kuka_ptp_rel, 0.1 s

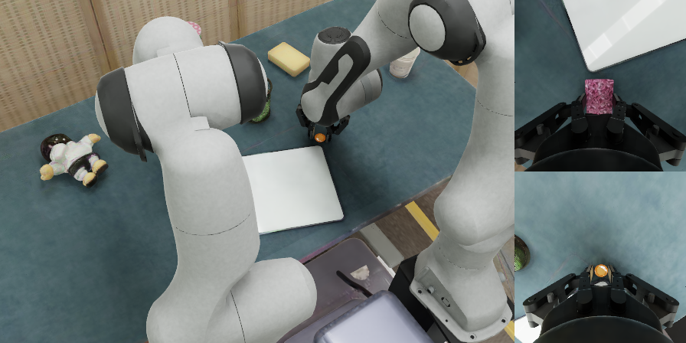R joints 8 17 0 -144 0 161 6, 455 -181 19, 0 0 -100, -67 -74 0, 33. L joints -5 21 -3 -131 2 151 68, 518 172 41, -3 1 -100, -83 55 3, 51. Camera -293 346 1121, 52 -24 -82, -42 -91 0

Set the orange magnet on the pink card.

R: PTP_REL {A1 0.06, A2 0.00, A3 -0.02, A4 0.03, A5 -0.03, A6 0.00, A7 0.08}
R: GRIP(0.0)
L: PTP_REL {A1 -1.07, A2 -1.04, A3 -0.34, A4 -1.69, A5 0.10, A6 0.67, A7 -1.52}
L: GRIP(10.9)
